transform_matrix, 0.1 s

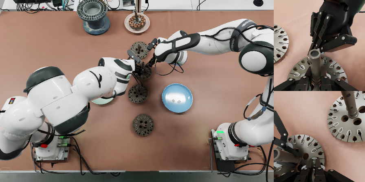R 461 -52 45, -2 50 -87, 84 -47 -29, 8. L 428 -15 55, 31 -63 -71, -80 -57 16, 18. Camera -93 25 1043, 34 0 -94, 0 -100 0
right matrix: 0.548 0.836 -0.017 0.461 0.729 -0.468 0.500 -0.052 0.410 -0.286 -0.866 0.045; gripper: 0.008
left matrix: 0.509 -0.802 0.312 0.428 -0.517 -0.575 -0.634 -0.015 0.689 0.161 -0.707 0.055; gripper: 0.018

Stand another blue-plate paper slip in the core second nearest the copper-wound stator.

right matrix: 0.549 0.836 -0.012 0.463 0.723 -0.468 0.509 -0.047 0.420 -0.288 -0.861 0.037; gripper: 0.000
left matrix: 0.509 -0.802 0.313 0.429 -0.520 -0.575 -0.631 -0.015 0.686 0.159 -0.710 0.053; gripper: 0.000
